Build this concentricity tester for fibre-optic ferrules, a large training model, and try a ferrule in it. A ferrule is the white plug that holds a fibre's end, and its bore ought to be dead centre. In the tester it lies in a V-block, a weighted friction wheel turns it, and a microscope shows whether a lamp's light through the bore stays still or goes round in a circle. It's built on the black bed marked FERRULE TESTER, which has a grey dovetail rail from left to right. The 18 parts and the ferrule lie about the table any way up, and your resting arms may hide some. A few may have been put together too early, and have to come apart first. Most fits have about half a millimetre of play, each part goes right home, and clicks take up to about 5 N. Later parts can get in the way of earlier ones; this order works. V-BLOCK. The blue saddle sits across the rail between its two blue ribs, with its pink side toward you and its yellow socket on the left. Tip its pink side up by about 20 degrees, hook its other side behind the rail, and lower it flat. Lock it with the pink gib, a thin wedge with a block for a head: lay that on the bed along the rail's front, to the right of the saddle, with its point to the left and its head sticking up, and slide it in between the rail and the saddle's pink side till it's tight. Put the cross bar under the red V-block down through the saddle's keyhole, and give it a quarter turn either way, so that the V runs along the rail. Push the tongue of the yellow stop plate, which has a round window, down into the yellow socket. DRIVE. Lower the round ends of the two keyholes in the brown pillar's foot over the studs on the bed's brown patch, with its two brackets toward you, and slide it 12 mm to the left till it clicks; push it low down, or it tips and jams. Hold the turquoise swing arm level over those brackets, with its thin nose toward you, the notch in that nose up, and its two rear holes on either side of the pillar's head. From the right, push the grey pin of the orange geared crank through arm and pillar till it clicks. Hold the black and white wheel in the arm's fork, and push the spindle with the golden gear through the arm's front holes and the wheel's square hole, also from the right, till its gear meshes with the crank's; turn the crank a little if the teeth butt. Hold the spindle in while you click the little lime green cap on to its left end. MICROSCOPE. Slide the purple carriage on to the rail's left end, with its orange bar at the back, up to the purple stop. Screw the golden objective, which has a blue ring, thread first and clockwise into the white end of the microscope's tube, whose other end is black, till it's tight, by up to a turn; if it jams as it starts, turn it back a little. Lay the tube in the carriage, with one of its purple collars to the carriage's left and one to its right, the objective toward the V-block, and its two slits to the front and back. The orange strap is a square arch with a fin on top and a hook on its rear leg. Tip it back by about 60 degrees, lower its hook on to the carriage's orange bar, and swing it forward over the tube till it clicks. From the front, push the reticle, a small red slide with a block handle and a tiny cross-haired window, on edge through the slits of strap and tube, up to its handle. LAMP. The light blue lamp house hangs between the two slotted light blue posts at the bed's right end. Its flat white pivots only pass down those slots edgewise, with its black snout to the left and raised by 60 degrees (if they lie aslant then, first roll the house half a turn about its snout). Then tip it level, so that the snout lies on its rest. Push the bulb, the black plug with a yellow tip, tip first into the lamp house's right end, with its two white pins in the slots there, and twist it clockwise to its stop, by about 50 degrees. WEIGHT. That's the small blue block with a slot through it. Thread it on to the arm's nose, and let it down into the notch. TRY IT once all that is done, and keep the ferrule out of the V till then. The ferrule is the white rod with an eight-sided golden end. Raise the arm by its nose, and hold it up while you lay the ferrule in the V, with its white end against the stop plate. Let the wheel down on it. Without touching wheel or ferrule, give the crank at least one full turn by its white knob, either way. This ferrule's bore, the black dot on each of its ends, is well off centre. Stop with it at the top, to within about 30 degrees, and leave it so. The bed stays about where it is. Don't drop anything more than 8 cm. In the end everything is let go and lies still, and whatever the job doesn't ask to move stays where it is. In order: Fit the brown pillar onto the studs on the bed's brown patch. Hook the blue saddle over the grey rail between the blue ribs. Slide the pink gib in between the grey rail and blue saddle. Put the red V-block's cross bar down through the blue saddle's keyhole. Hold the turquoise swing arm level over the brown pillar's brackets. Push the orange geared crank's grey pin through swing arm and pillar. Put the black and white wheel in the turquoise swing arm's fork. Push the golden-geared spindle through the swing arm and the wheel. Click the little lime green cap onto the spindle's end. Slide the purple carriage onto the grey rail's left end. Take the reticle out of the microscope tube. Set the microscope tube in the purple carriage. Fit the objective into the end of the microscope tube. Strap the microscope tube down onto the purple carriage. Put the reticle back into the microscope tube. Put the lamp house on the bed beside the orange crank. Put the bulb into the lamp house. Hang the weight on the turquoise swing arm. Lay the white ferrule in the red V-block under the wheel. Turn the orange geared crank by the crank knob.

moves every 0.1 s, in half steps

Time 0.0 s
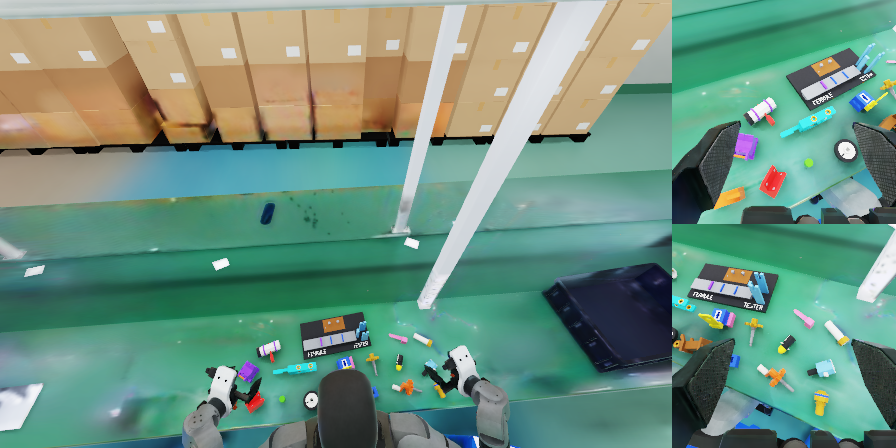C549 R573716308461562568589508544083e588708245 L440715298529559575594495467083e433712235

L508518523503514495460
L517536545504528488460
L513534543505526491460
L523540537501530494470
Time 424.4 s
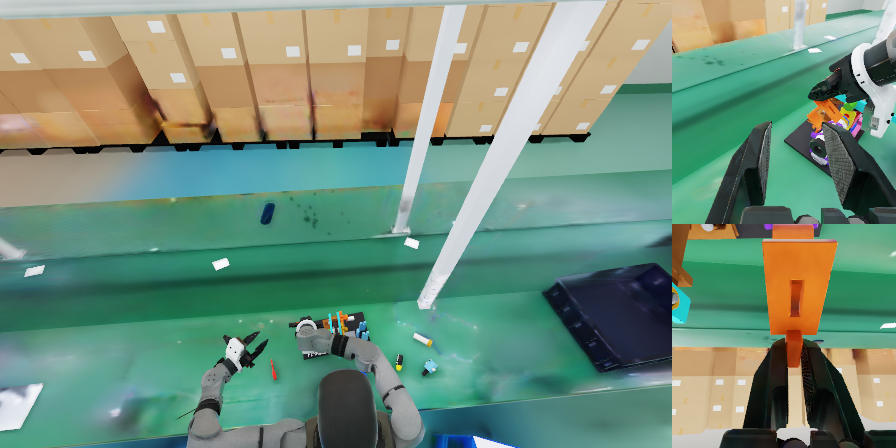C549 R472750351487571569402499482008e522710307 L443728327558523578580499440036e430692259

R500508500
R501502503
hold
hold
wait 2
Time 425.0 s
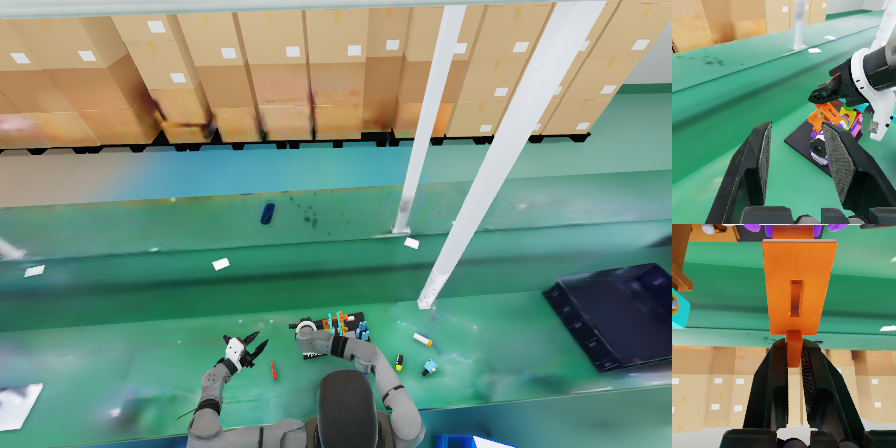C549 R473751351487571569402500481008e522710307 L443728327558523578580499440036e430692259

hold
R501498503504500500493
hold
hold
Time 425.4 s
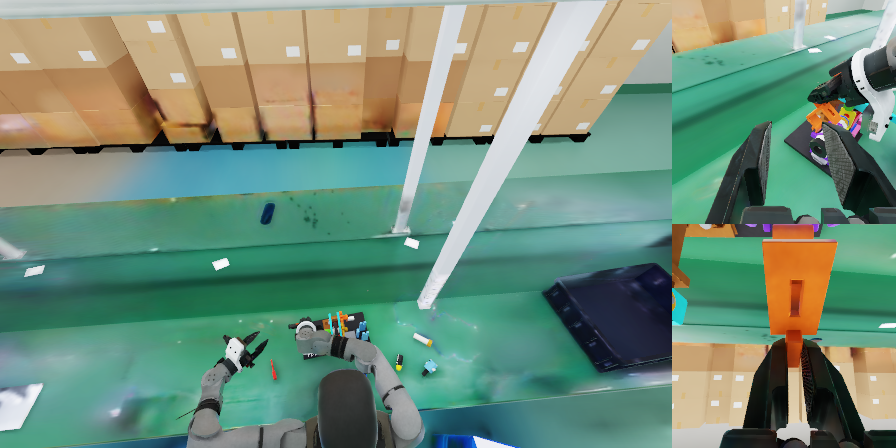C549 R472750351486569571402501480008e522710307 L443728327558523578580499440036e430692259

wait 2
R502504501
R501506503
R499508502
R498510499
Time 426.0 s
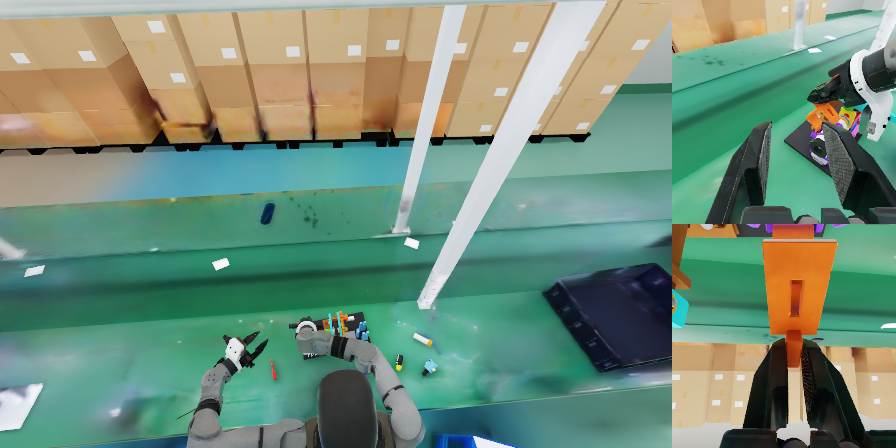C549 R473751352487569571402501481008e522711307 L443728327558523578580499440036e430692259

R498514499
R500514500
R501518498
R500518496
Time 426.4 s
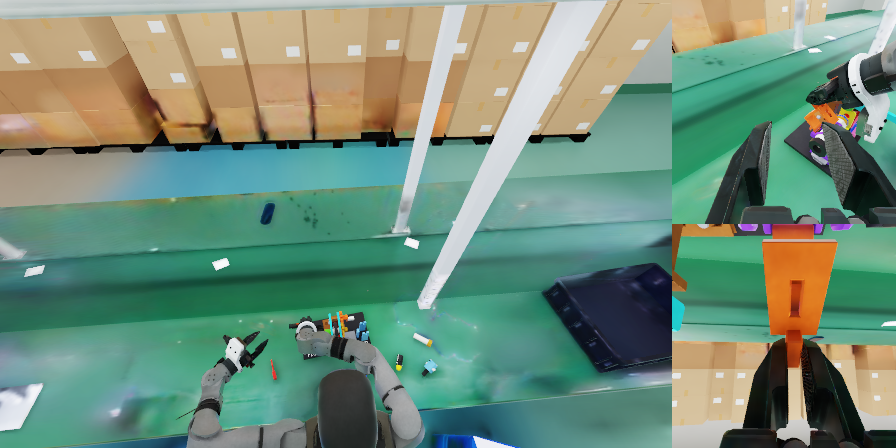C549 R472752353486568572402500481008e522711306 L443728327558523578580499440036e430692259

R502520492495498497493
R500514491495498497493
R499514490495498497493
R499512490495498497493
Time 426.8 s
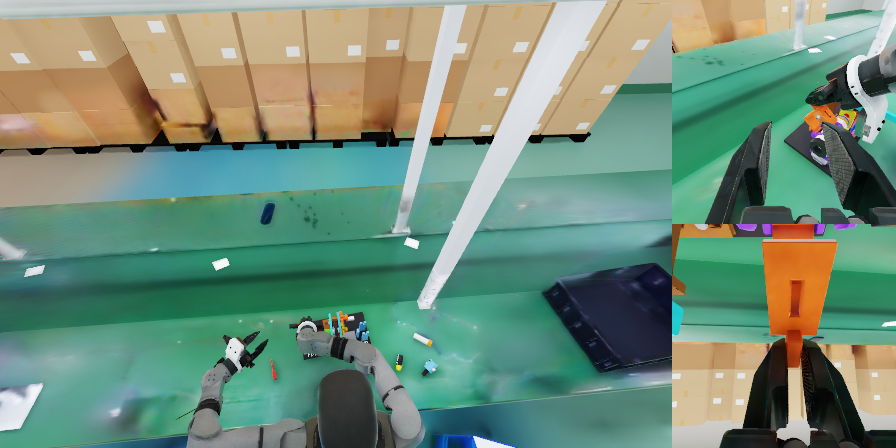C549 R472752353486568572402500481008e522712306 L443728327558523578580499440036e430692259

R499512490495498497493
R499510490
R501508494
R501508494
R499508493
R500504496
R500500496
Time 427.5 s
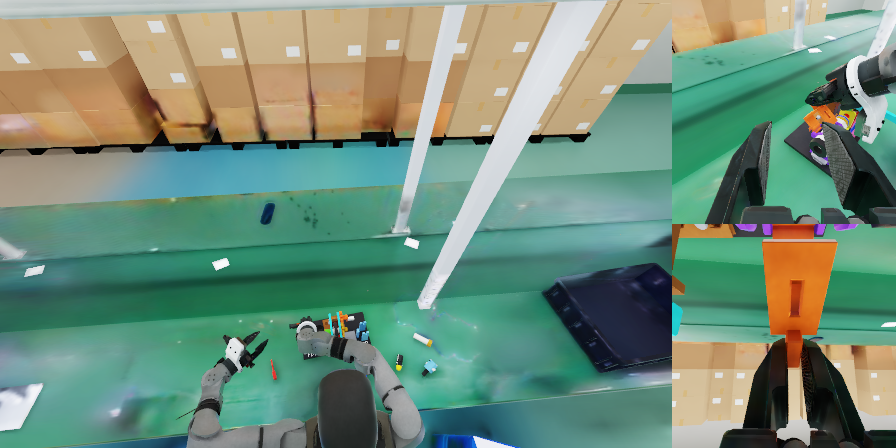C549 R472753353486568572402500481008e522712306 L443728327558523578580499440036e430692259

R499496497498500499493
R501492498
R500488500502502501493
R500484500
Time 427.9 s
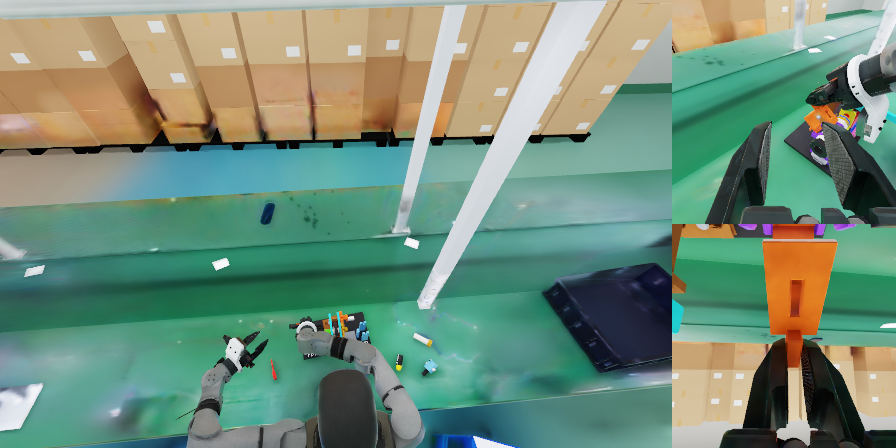C549 R472752353486568572402501480008e522711306 L443728327558523578580499440036e430692259

R499482502
R499480502
R500482504
R500484504
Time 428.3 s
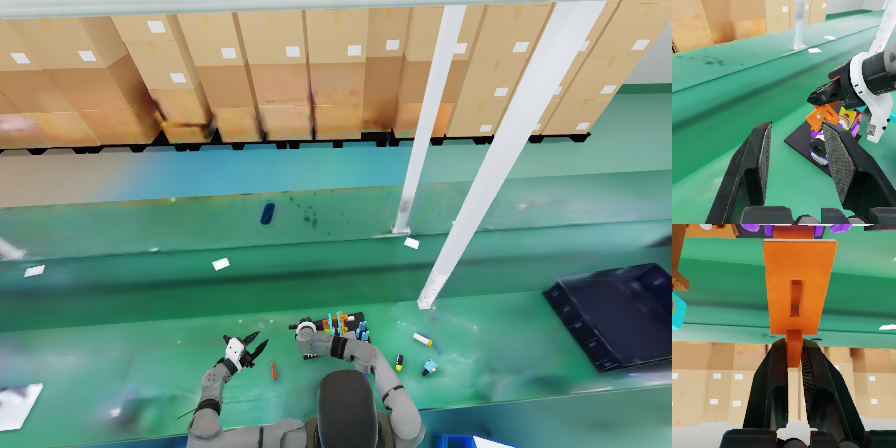C549 R472751352487569571402502480008e522711306 L443728327558523578580499440036e430692259

R499486506
R499486506
R500486509
R500486509
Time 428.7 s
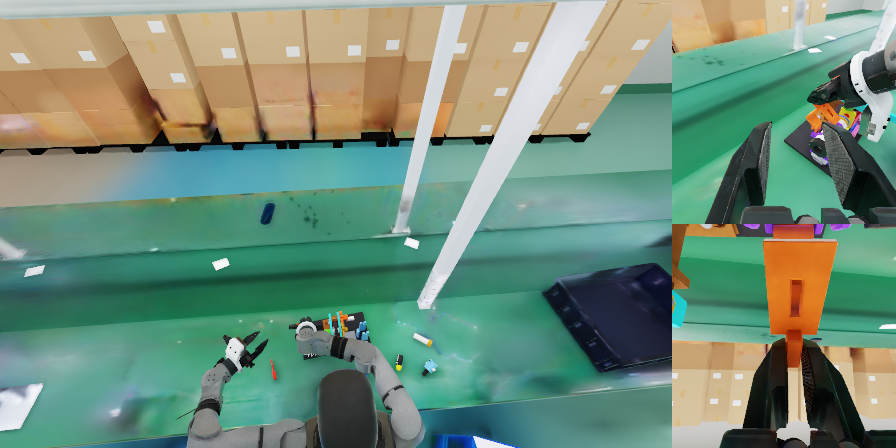C549 R472751352487569571402502480008e522711307 L443728327558523578580499440036e430692259

R499488506
R500492504
R501496503
hold
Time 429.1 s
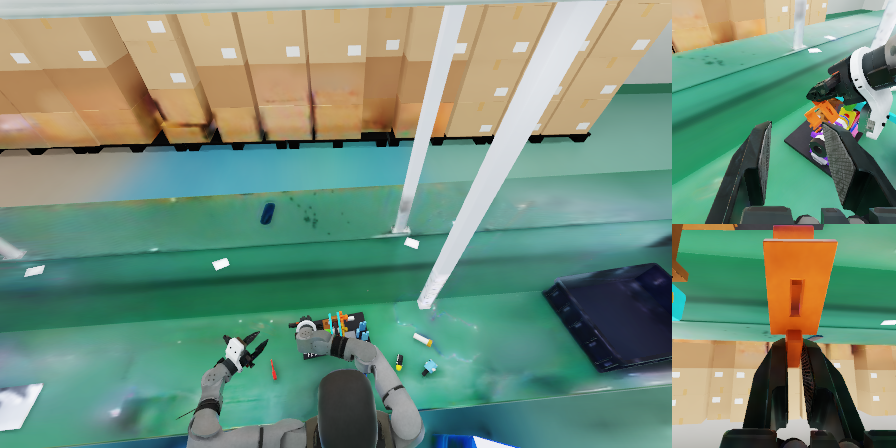C549 R472750353486568572402501481008e522710307 L443728327558523578580499440036e430692259

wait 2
R500502496496498498493
R500506491493498496493
R502506492493498496493
R502504496
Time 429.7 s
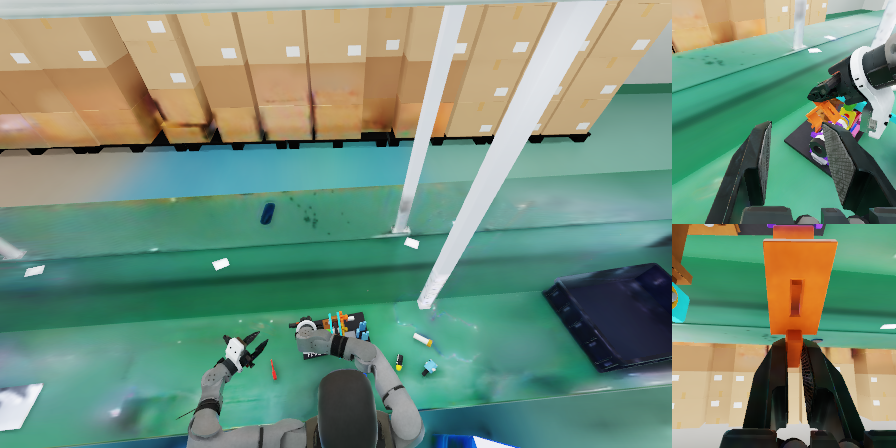C549 R473750352487570570402501481008e522710307 L443728327558523578580499440036e430692259

R500502496
hold
hold
hold
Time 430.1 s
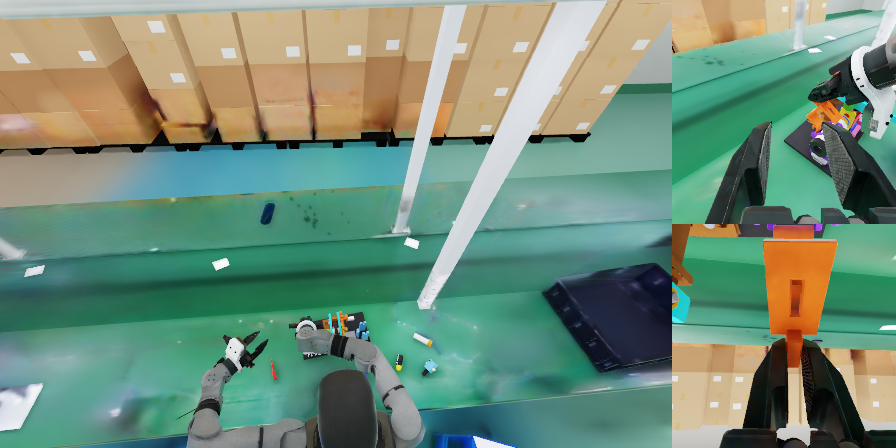C549 R473750352487570570402501480008e522710307 L443728327558523578580499440036e430692259

hold
R498506499
R498508499
R500512500
R500514500
R500516500
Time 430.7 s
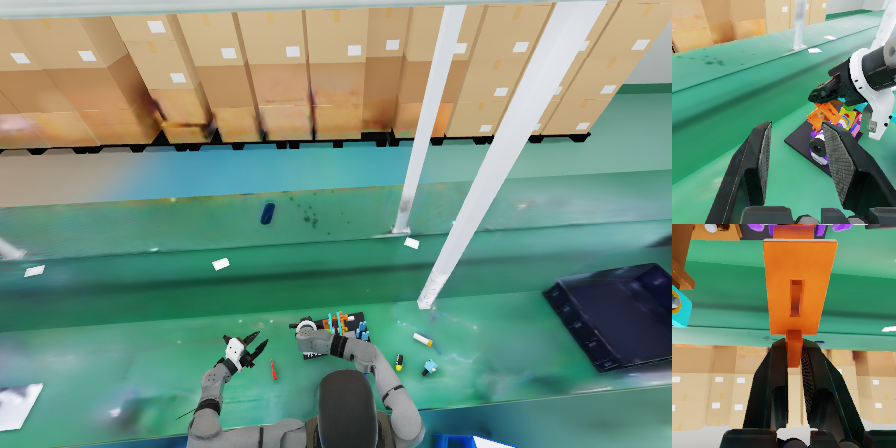C549 R473751352488571570402501482008e522710307 L443728327558523578580499440036e430692259

R499520497
R498524495
R498524495
R500524491
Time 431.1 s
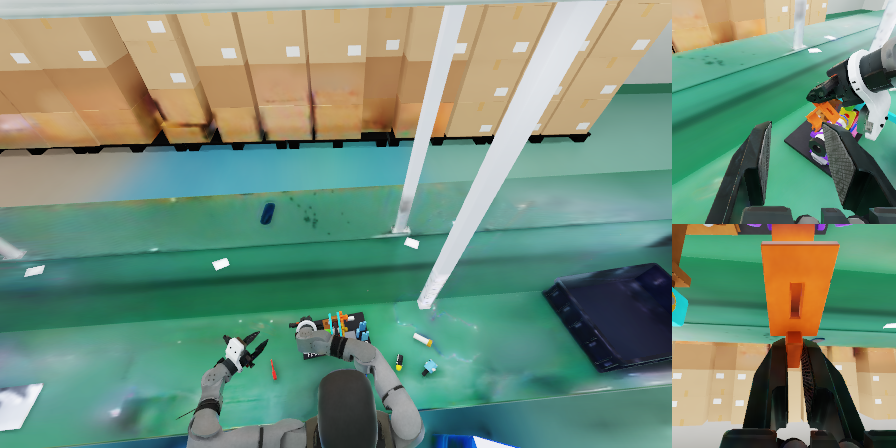C549 R473751353488569572402501482008e521711306 L443728327558523578580499440036e430692259

R501524489
R501524489495498497493
R501524489495498497493
R501524489495496497493
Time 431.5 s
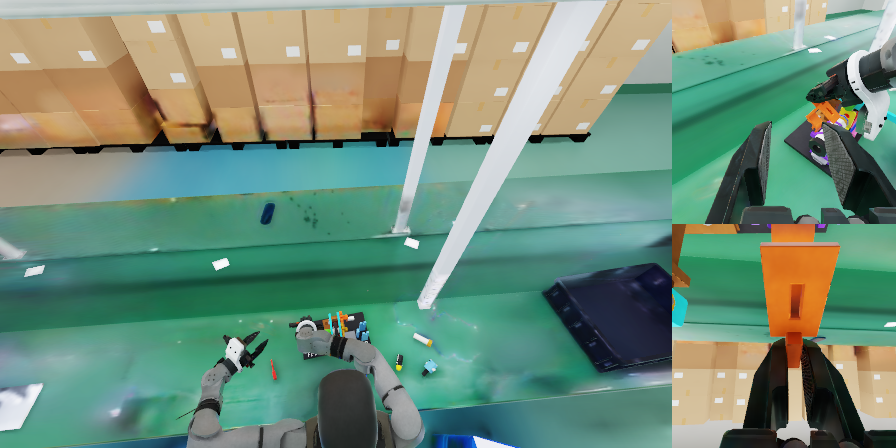C549 R473751353488568572402501482008e521711306 L443728327558523578580499440036e430692259

R500524487495496497493
R502524488495496497493
R501524489493498496493
R501524489493498496493
R503524490493498496493
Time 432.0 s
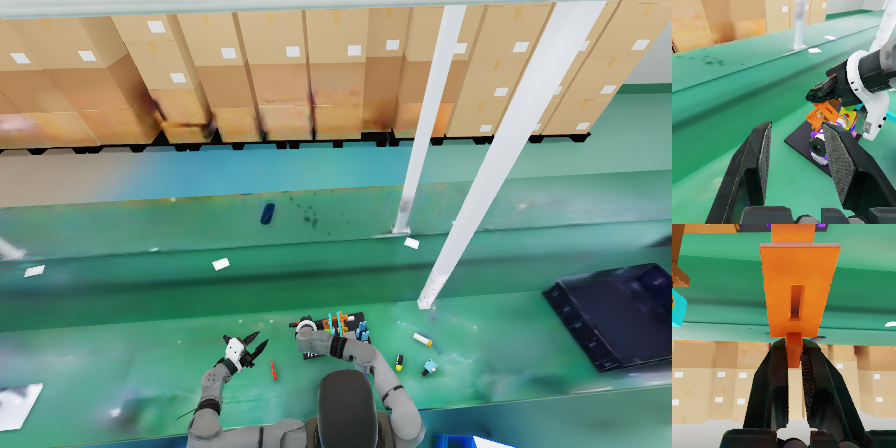C549 R473751353488568572402501482008e521711306 L443728327558523578580499440036e430692259

R500522487493496496493
R500524487493496496493
R499508488502498501493
R498494487512498504493
R497496489511498501493
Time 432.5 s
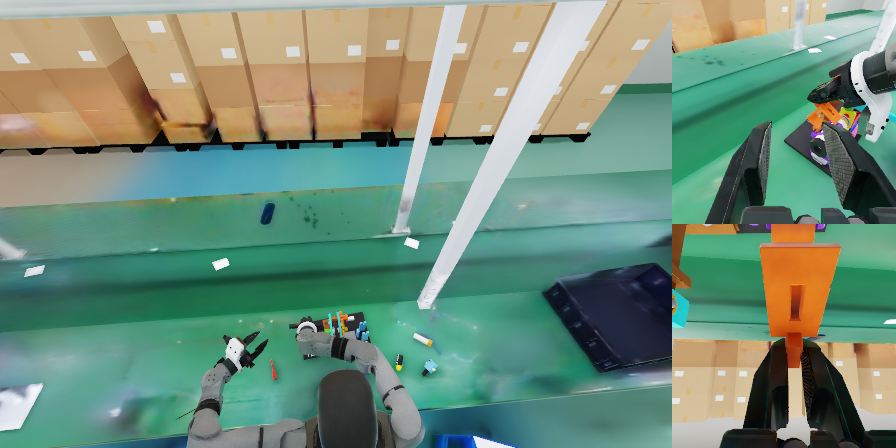C549 R473751352486567573402500482008e522711307 L443728327558523578580499440036e430692259

R496500491506498501493
R498502499
R498506499
R500508500
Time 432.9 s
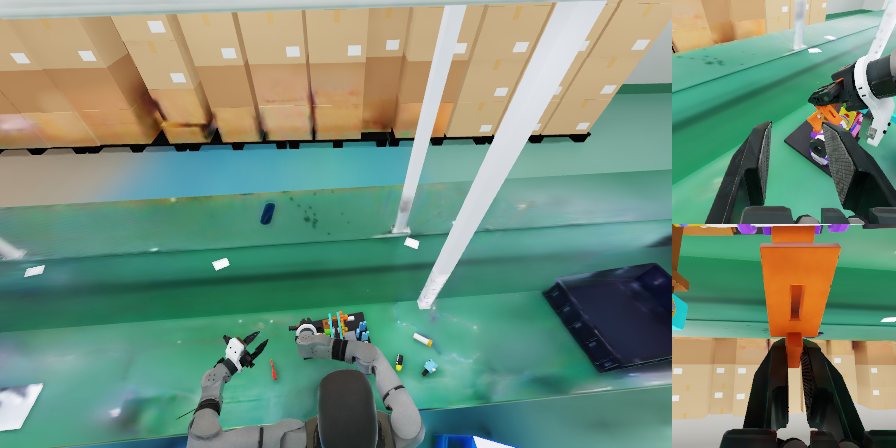C549 R472751351486566574402500482008e523712307 L443728327558523578580499440036e430692259

R502506501
R502504501
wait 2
R504504502
R503502499
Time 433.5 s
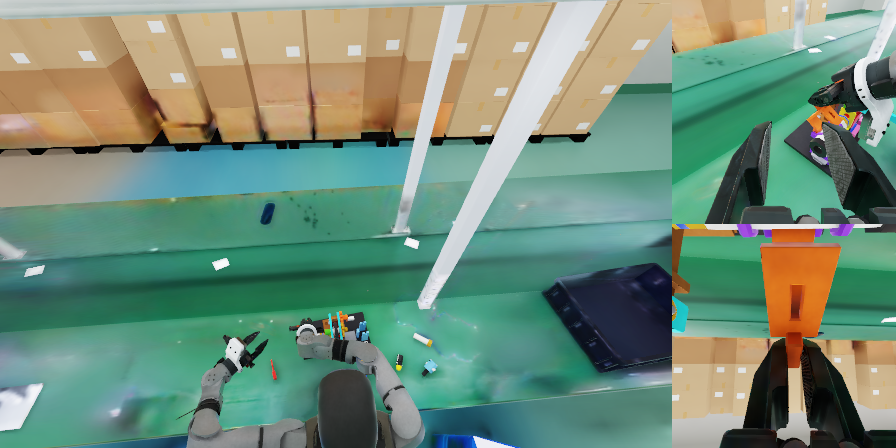C549 R473752351486565574402500481008e523713307 L443728327558523578580499440036e430692259

hold
R499500497
R497500496
R496500498
R495500497
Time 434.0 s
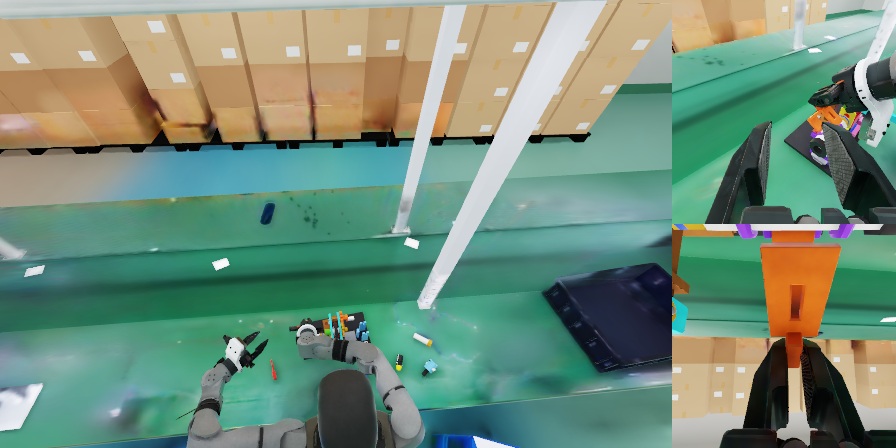C549 R473752351486565575402500481008e523713307 L443728327558523578580499440036e430692259

R496500500
R497500501
hold
R499498502
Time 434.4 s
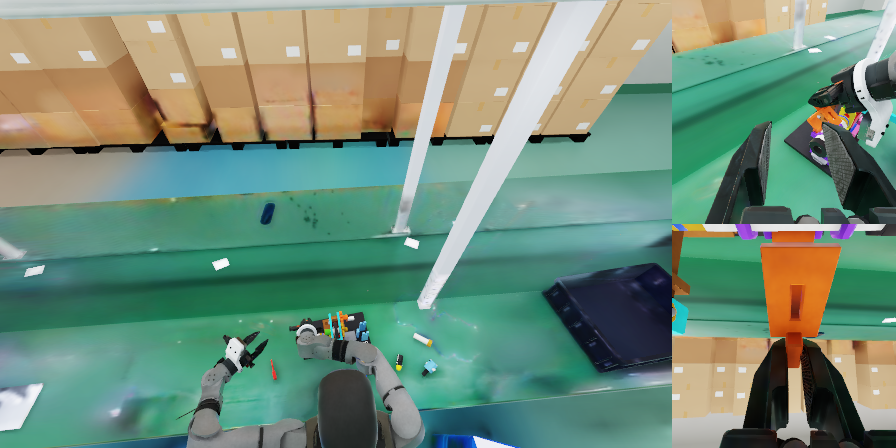C549 R473752351486565575402500482008e523713306 L443728327558523578580499440036e430692259

R500500500
R501500498
hold
hold
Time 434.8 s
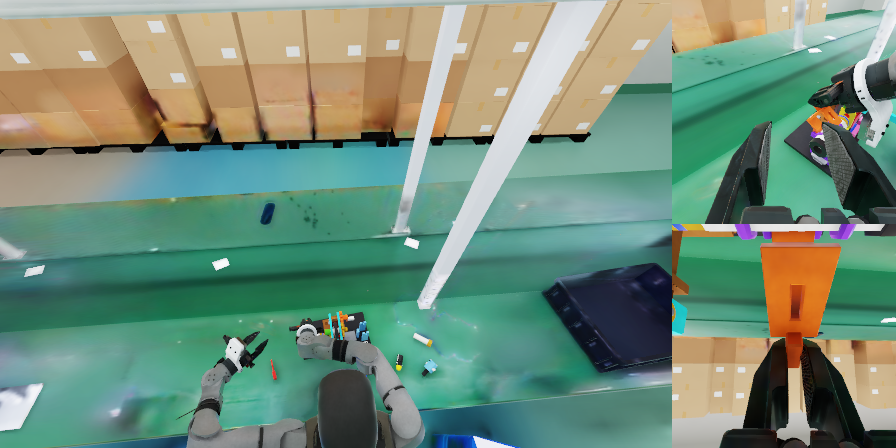C549 R473752351486565575402500481008e523713306 L443728327558523578580499440036e430692259

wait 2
R498504499
R497508501
R499512502
R500516500
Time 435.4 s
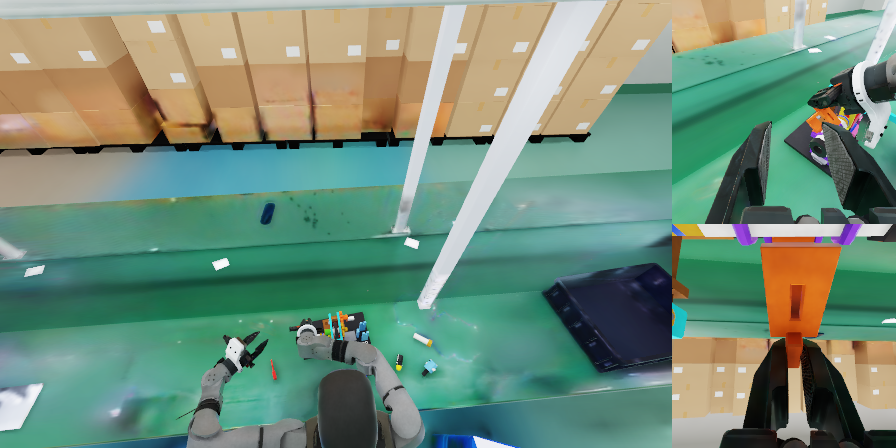C549 R473753352486565575402500481008e523713306 L443728327558523578580499440036e430692259

R500512500
R501510498499500497493
R500508496
R500508496
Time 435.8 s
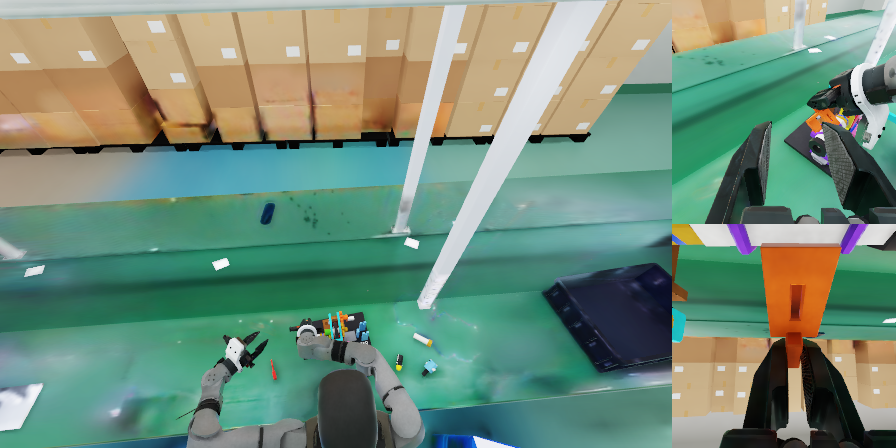C549 R473754352486564575402500482008e522714306 L443728327558523578580499440036e430692259

R500508496
R500508496
R500508496
R500508496
R500508496
R500508496
R502502492511500501493
R501496489523500503493
R503492486533500506493
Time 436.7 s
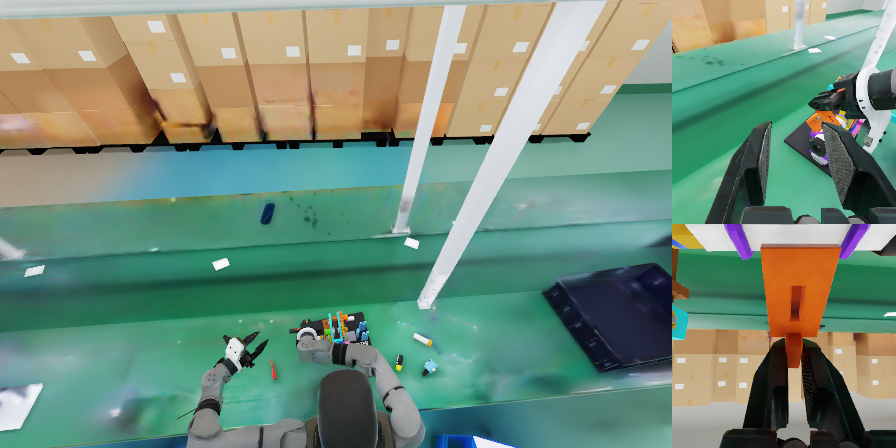C549 R473753351486558580402501482008e523716306 L443728327558523578580499440036e430692259

R504492484533500506493
R505494482533500506493
R503496481533500506493
R501496480533500506493
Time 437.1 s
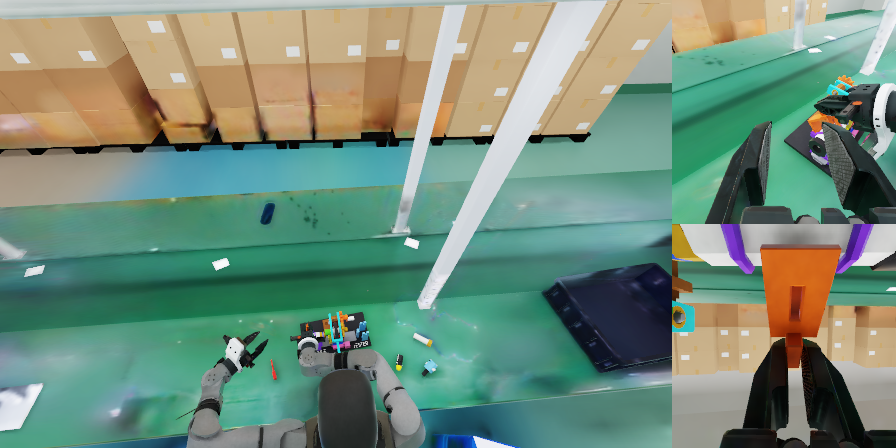C549 R473752348484541590402500483008e525721304 L443728327558523578580499440036e430692259

R501496480533500506493
R501498480531500505493
R504500484531500505493
R504500484529500504493
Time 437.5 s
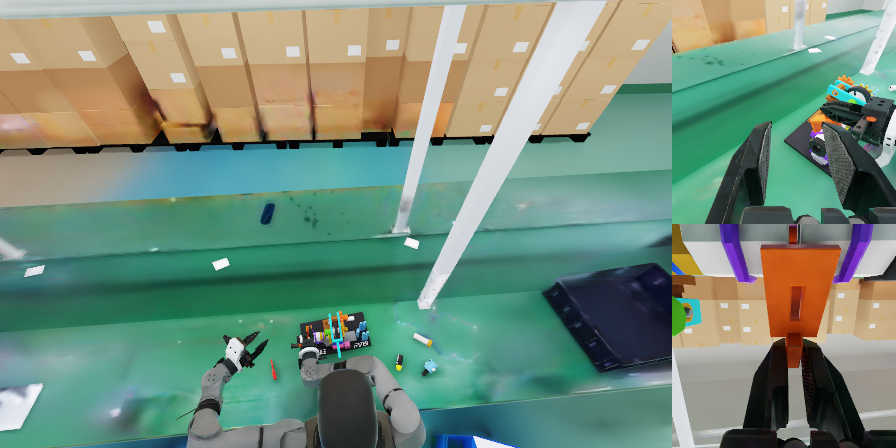C549 R474752345483523596401500483008e524725301 L443728327558523578580499440036e430692259

R504500484529500504493e484512483
R503502486528500504493e480508482
R505504487525500504493
R505502491520500504493
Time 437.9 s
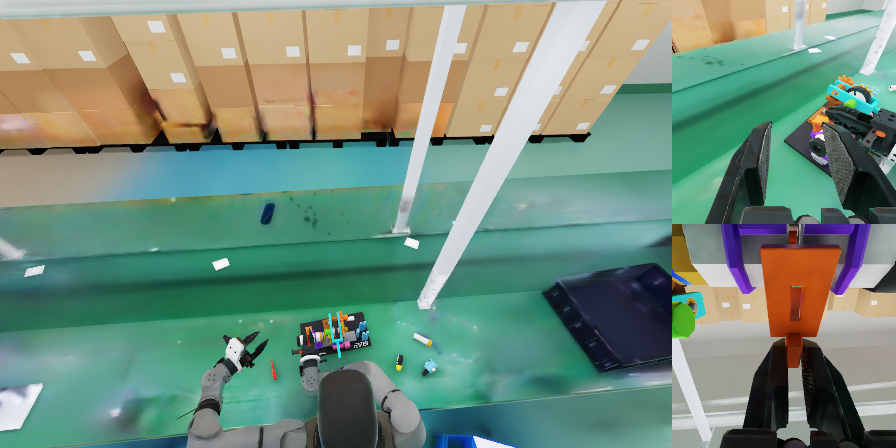C549 R474752342483508598402500483008e521727298 L443728327558523578580499440036e430692259

R503502490519500503493
R503504490521500502493
R503502490520500501493
R503502495513500500493e483502484
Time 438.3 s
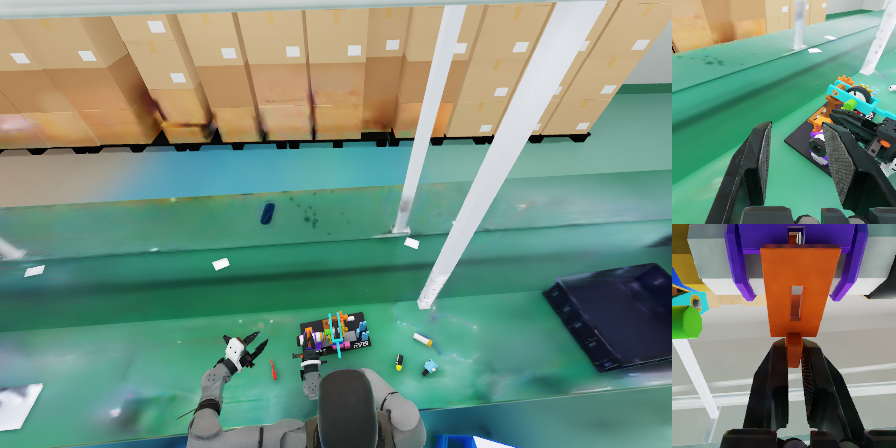C549 R475752340482497598402500482008e520730294 L443728327558523578580499440036e430692259

R501502498505500498493e485492494
hold
R504502502
hold
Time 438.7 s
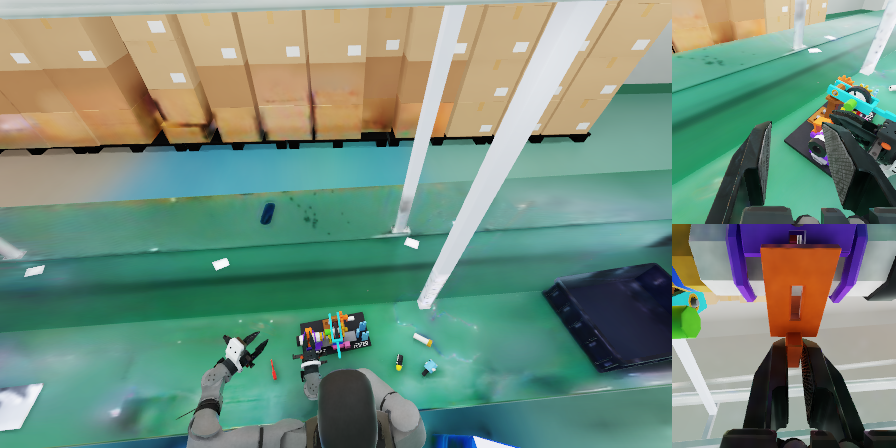C549 R474752340482496598402500482008e519730294 L443728327558523578580499440036e430692259

hold
hold
R500500500500500500514
R500500500500500500511
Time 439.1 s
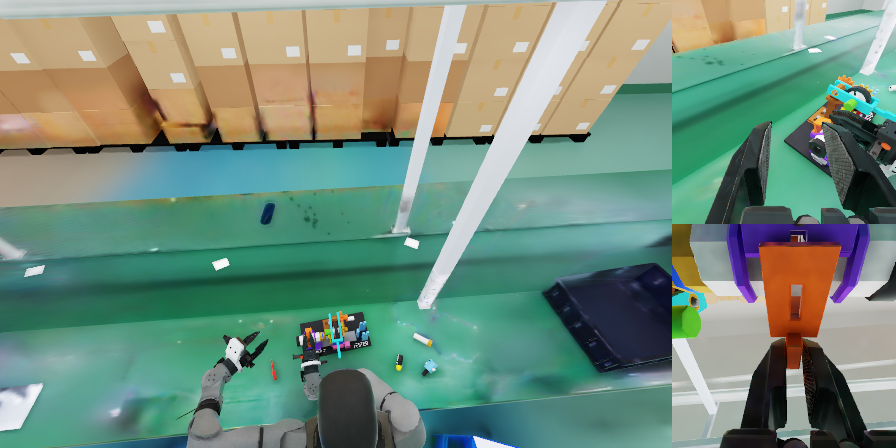C549 R475752340482496598402500482014e518730294 L443728327558523578580499440036e430692259

R500500500500500500508
hold
hold
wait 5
R500498500486500497500
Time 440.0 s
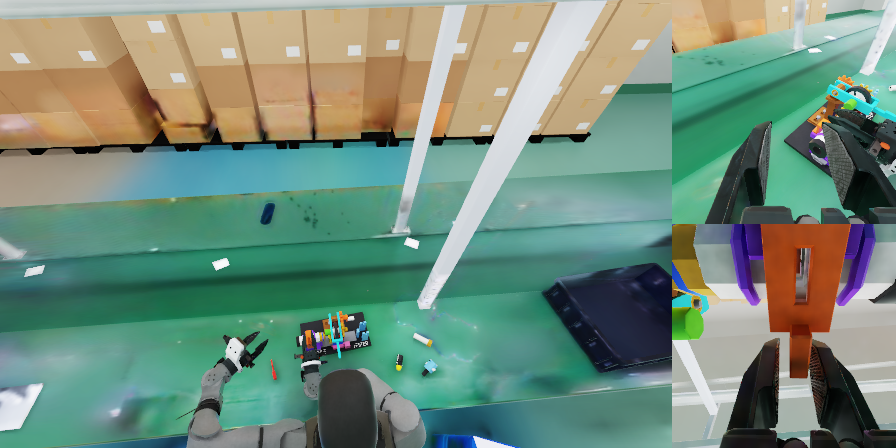C549 R474752340482496598402500482018e519729295 L443728327558523578580499440036e430692259

R499498497469500495500
R499504493455500491500
R504510488448502490500
R503510486448500490483
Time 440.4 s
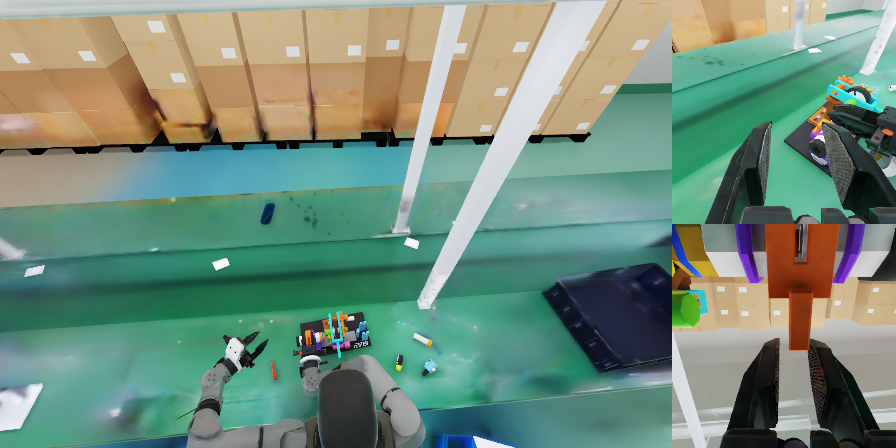C549 R475751341483518597402501482013e520720302 L443728327558523578580499440036e430692259

R502506483449500493483
R499506477449500493493
R499504477449500493500
R498504478449500493500e508452518
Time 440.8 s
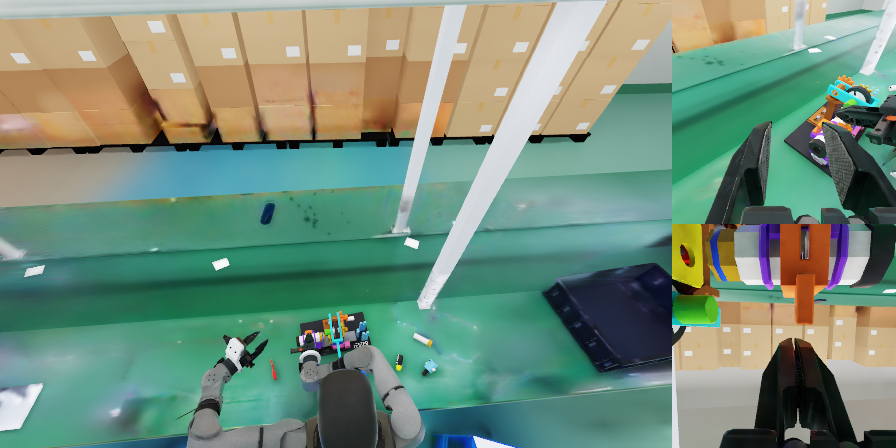C549 R476752338486545588401502483000e523713306 L443728327558523578580499440036e430692259

R498504478451498494500e508452515
R499504481465498497500
R501508482463500496500
R498502483462500495500
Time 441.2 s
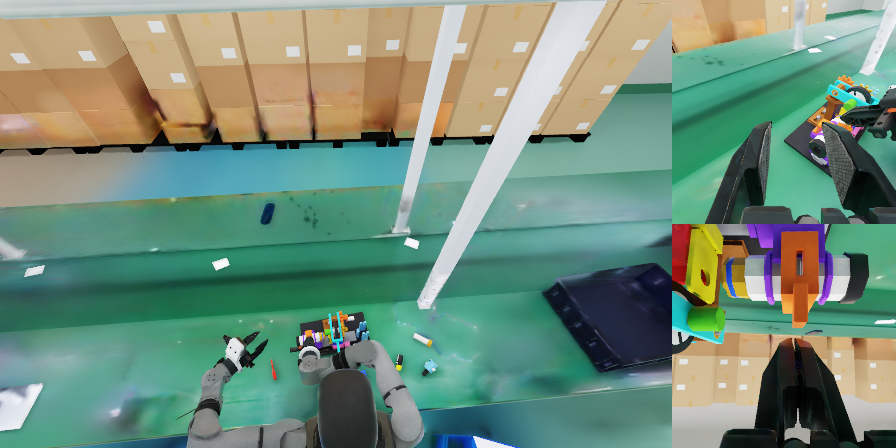C549 R476753335488564576402502482000e524708308 L443728327558523578580499440036e430692259

R498498487470500497500
R498498487470500497500
R498498487467500498500e503470504
R498494492473502499500e501472503
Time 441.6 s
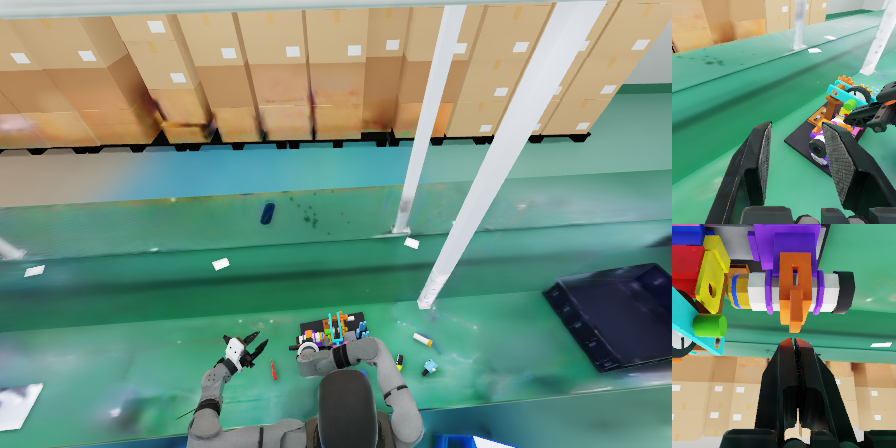C549 R476753334490576564402503481000e525704309 L443728327558523578580499440036e430692259

R498496495484502500500
R497500496492502502500
R496496498
R496494500
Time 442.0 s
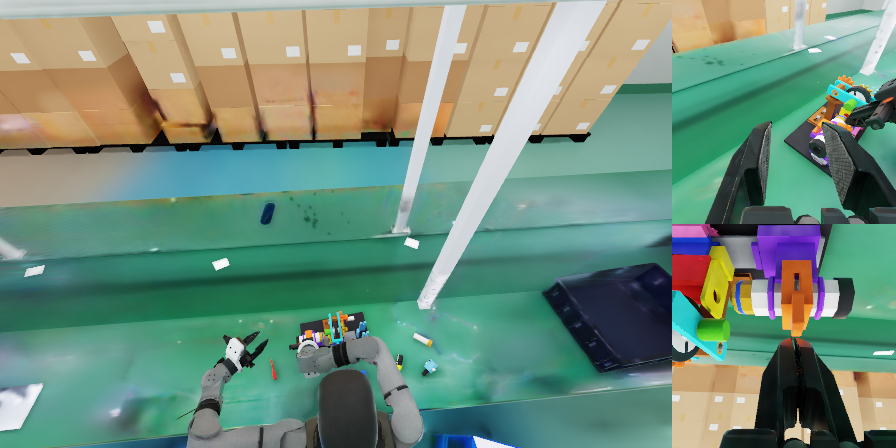C549 R477753333491579561402503482000e524703309 L443728327558523578580499440036e430692259

R496494500
R496496500
hold
hold
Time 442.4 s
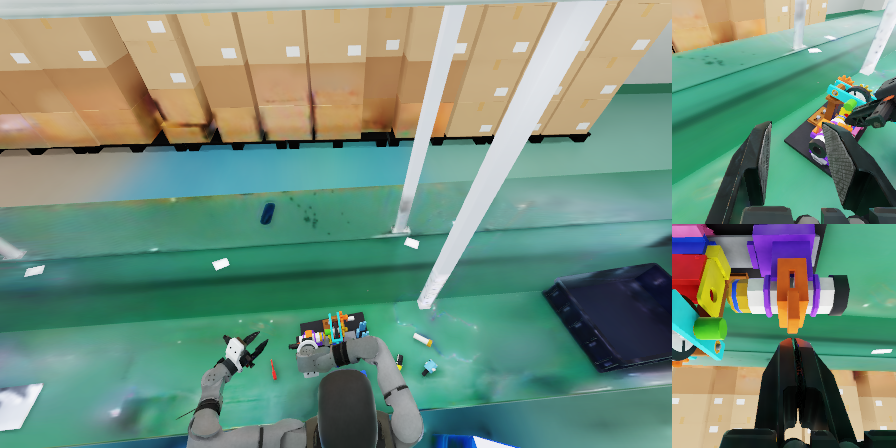C549 R476753333490579560402501482000e524703309 L443728327558523578580499440036e430692259

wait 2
R503506499500498500500
R503514499499498497500
R503518499
R503520499
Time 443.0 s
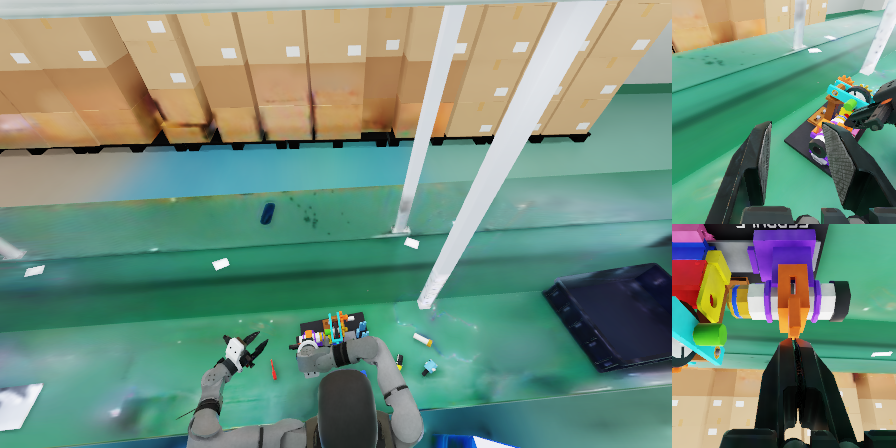C549 R476755333490580559402501482000e525703309 L443728327558523578580499440036e430692259

R504516493499498497500
R506514489496498495500
R504512488496498495500
R507514488496498495500
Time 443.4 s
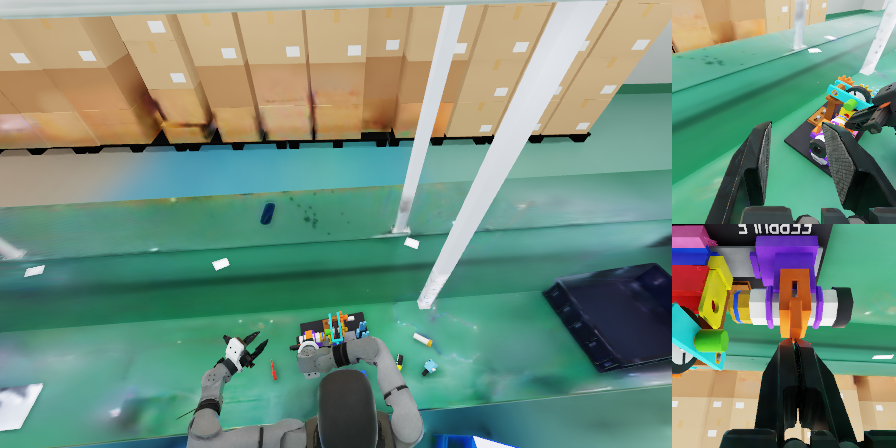C549 R477756333491580559402502482000e524704309 L443728327558523578580499440036e430692259

R503512490e496494498
R503512490e496492498
R500506496498498499500
R498498499500498500500
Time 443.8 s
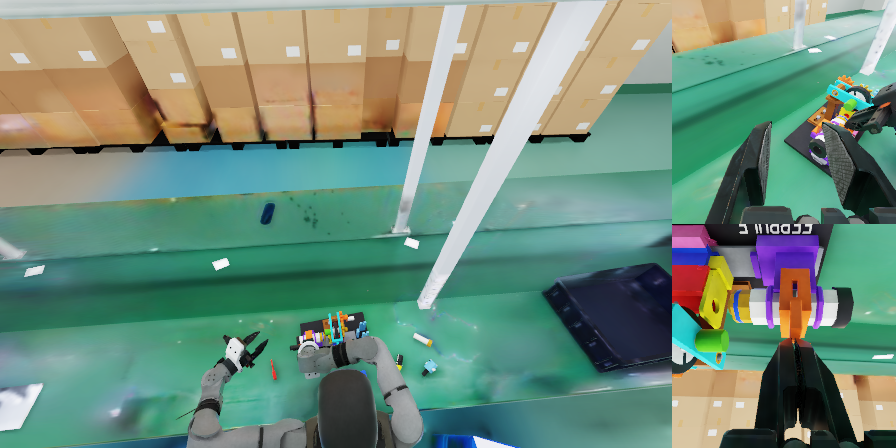C549 R477756333490580559402502481000e524703309 L443728327558523578580499440036e430692259

R496494503504498502500
R498488504
R500484504
R501482498
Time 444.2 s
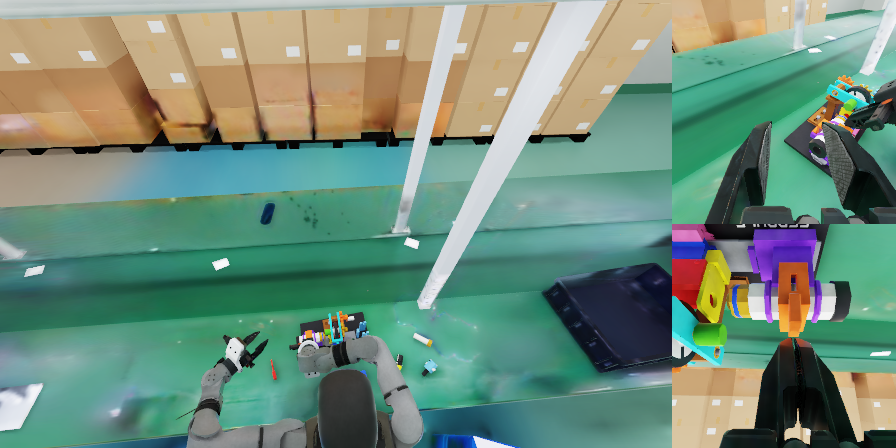C549 R476754333489580560402501481000e524702309 L443728327558523578580499440036e430692259

R500480491
R501484489
R503490495
R501496498e496486498
